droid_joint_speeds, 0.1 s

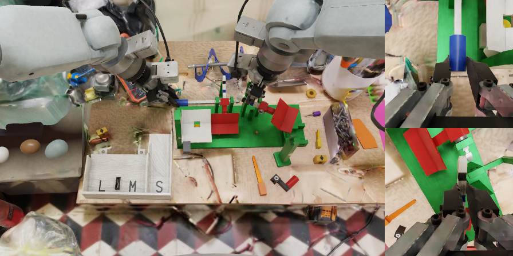R joints 30 69 -97 71 75 -42 -22, 535 -88 118, 4 12 -99, 91 -40 -1, 8. L joints -22 -65 101 -56 -61 -1 40, 552 94 82, 2 -49 -87, -100 -3 0, 18. Camera 103 46 844, 44 1 -90, 1 -100 -1

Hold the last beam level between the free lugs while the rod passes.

[0.12, 0.18, -0.34, -0.17, 1.24, 0.02, 0.53, 1.00, 0.00, 0.00, 0.00, 0.00, 0.00, 0.00, 0.00, 0.84]
